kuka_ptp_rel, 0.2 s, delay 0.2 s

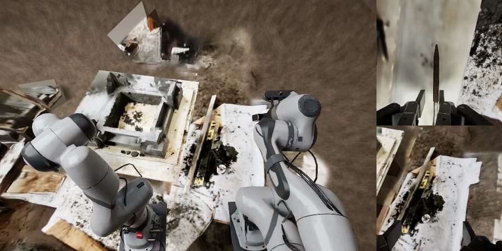R joints -4 -63 -6 -161 -1 126 -9, 351 -329 395, 47 1 -88, 0 -100 0, 88. L joints 42 26 6 -129 -6 155 145, 358 683 14, 0 0 -100, -100 4 0, 25. Camera -176 17 1192, 54 1 -84, -2 -100 -2

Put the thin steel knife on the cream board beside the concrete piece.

L: PTP_REL {A1 0.06, A2 0.30, A3 -0.06, A4 0.10, A5 -0.07, A6 0.21, A7 0.07}
L: GRIP(24.4)
